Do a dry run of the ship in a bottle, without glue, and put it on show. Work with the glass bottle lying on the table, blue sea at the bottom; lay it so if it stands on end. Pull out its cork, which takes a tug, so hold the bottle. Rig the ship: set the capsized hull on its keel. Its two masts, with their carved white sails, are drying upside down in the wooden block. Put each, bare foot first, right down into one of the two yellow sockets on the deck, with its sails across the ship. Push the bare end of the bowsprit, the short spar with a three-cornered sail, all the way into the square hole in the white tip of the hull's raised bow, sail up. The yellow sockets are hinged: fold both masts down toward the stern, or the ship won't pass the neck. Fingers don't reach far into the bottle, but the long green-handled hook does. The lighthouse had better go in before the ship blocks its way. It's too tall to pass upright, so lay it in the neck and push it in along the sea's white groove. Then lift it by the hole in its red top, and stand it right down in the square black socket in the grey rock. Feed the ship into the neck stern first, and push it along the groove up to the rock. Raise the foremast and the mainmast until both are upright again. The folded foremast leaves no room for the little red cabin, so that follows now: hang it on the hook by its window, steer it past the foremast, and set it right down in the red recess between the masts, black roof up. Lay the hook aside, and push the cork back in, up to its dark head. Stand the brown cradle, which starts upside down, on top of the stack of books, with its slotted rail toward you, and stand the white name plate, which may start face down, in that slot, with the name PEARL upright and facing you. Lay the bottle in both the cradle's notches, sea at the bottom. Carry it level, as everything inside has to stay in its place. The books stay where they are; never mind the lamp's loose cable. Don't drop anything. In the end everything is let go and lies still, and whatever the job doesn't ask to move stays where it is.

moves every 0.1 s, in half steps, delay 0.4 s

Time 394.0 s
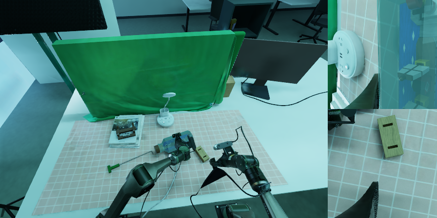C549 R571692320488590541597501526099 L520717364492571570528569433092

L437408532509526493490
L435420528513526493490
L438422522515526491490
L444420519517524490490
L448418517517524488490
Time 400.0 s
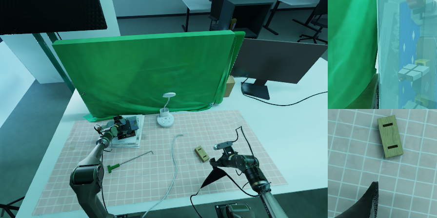C549 R571692320488590541597501526099 L428700386504568573522571433092

L496520504498498500490
L493524505
L493532505
L496534504
L498532502
L500530500
L500530498
L500528496
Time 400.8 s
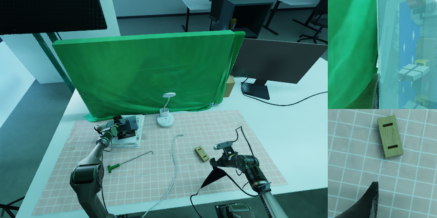C549 R571692320488590541597501526099 L427700387503567574523572434092

L501528494
L501528494494498499506
L501530494494498499500
L501528494494500499500
L503528492494500501500
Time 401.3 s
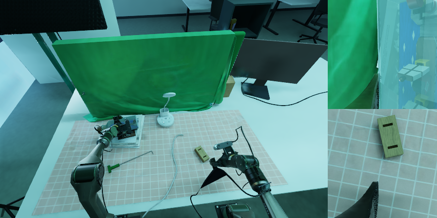C549 R571692320488590541597501526099 L426701388503566575523572435092

L503526492494500501500
L503516494496500500514
L504506498
L502506498498500500496
L504510496496500498493
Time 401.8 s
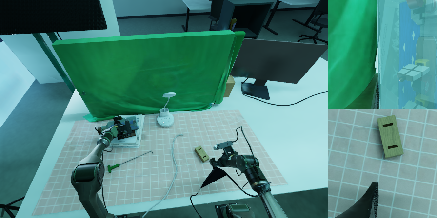C549 R571692320488590541597501526099 L426703387502567574523571434092

L502510496
L500510496
L502510496
L500508496
L500508496
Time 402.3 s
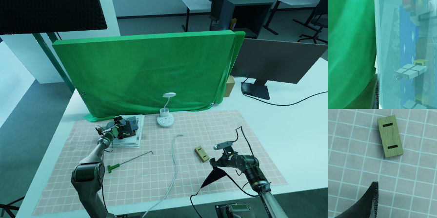C549 R571692320488590541597501526099 L426703388502567574523572435093

L500508496
L500508496
L500506498
L500506498498500500507
L500506498498500500507
L500506498
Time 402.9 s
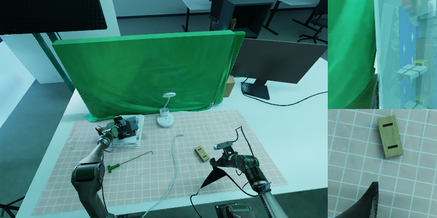C549 R571692320488590541597501526099 L427704387502567574523572434093

L500506496
L500506496
L500506496
L500492482
L499478466
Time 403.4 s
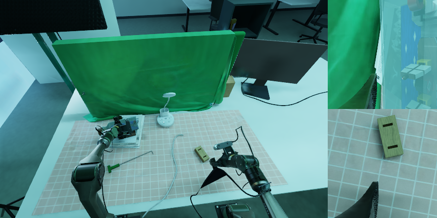C549 R571692320488590541597501526099 L427703388502567574523572435099

L498462452
L499454446
L498448436494496495500
L499448428493494493500
L504476416484486482500
L506496410478480474500
L506510408477474468500
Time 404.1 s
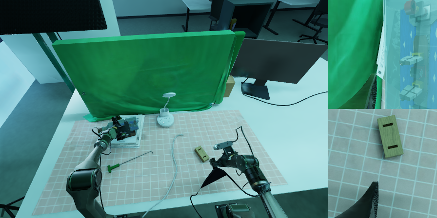C549 R571692320488590541597501526099 L427695382502565576524573436099

L506516410477470468500
L506518410477470468500
L506520410475470470500
L506522410475470470500
L504522408477468470500
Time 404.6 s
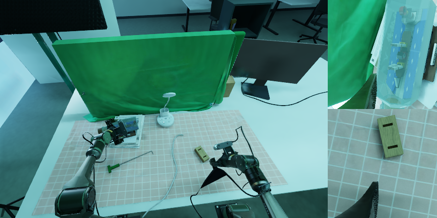C549 R571692320488590541597501526099 L427685367503568573542565437099

L504524408476466472500
L504526408476466472500
L504528408474466474500
L505530406474466474500
L505532406474464476500
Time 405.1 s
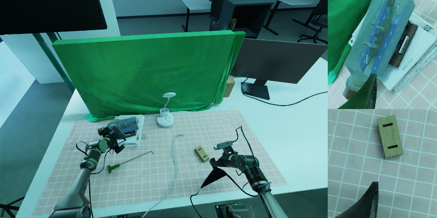C549 R571692320488590541597501526099 L429684351503575566569547444099

L503532406476464476500
L502534408476464478500
L502536408476464478500
L502530434479476484500
L502530438481478486500
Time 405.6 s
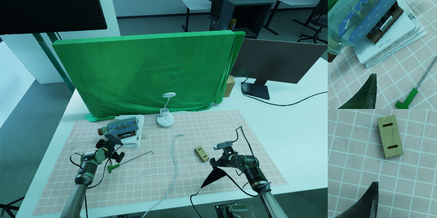C549 R571692320488590541597501526099 L430685335502581558588526460099

L501530440481478488500
L502532438481478488500
L500528452483484492500
L500526458484488495500
L499526462486490495500
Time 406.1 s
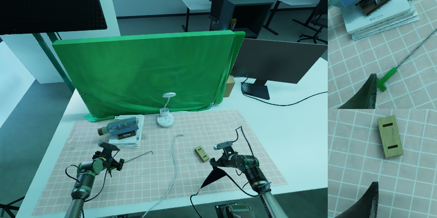C549 R571692320488590541597501526099 L430687322502585552597511478099

L501526462486490495500
L501526464486490497500
L501524466486490497500
L499524466486492497500
L501524466486494497500
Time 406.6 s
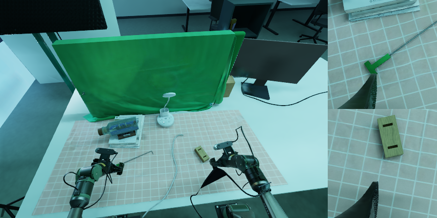C549 R571692320488590541597501526099 L431689315501588548599504489099

L501524468486496497500
L502522476488498497500
L502520480490498499500
L501518484490500499500
L501518484490500499500
